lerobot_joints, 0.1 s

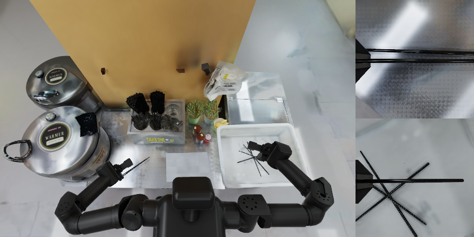R joints -62 -89 84 -110 -14 38 56, 337 -482 141, 1 2 -100, 94 -35 0, 5. L joints 54 76 19 -122 20 56 -33, 212 459 43, -1 0 -100, -78 -62 1, 6. Camera 13 38 1380, 44 2 -90, 2 -100 -2
{"right_j1.pos": -61.7, "right_j2.pos": -88.6, "right_j3.pos": 84.4, "right_j4.pos": -110.1, "right_j5.pos": -14.0, "right_j6.pos": 38.2, "right_j7.pos": 55.6, "right_grip.pos": 5, "left_j1.pos": 54.4, "left_j2.pos": 76.2, "left_j3.pos": 19.2, "left_j4.pos": -122.1, "left_j5.pos": 20.4, "left_j6.pos": 55.8, "left_j7.pos": -33.3, "left_grip.pos": 6}

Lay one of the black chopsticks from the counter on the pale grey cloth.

{"right_j1.pos": -61.7, "right_j2.pos": -88.6, "right_j3.pos": 84.4, "right_j4.pos": -110.1, "right_j5.pos": -14.0, "right_j6.pos": 38.2, "right_j7.pos": 55.6, "right_grip.pos": 0, "left_j1.pos": 59.9, "left_j2.pos": 73.9, "left_j3.pos": 27.1, "left_j4.pos": -125.7, "left_j5.pos": 17.3, "left_j6.pos": 58.0, "left_j7.pos": -37.3, "left_grip.pos": 0}
